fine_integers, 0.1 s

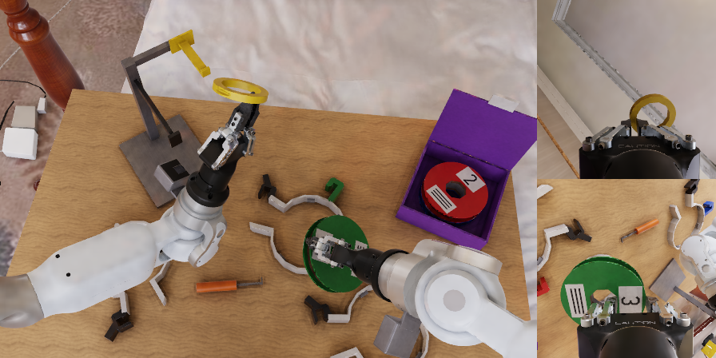R 472 -73 280, 43 52 -74, -4 83 56, 43. L 580 49 503, 37 -35 86, -70 50 51, 10. Camera 154 -41 1076, 47 8 -88, 16 -99 0
47220,-7335,27981,1355,25761,8035,4282,58002,4913,50264,5232,1893,9028,1019

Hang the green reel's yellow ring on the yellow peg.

47287,-7365,26008,-2284,24978,7542,0,62118,6949,46922,4553,4579,9414,0
